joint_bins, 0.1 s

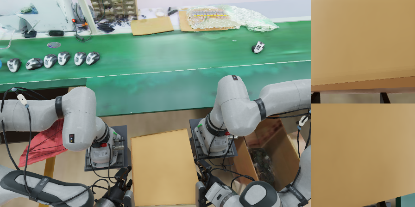R joints 86 -71 95 -152 37 102 32, -202 -154 125, 66 31 -68, 71 1 70, 72. L joints -91 -72 -97 -154 -37 106 -35, -208 148 128, 62 -41 -66, -73 1 -69, 72. Camera -259 38 965, 43 -4 -90, -9 -100 0

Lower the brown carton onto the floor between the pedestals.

126 130 133 128 130 132 130 204 130 128 122 129 125 131 126 205
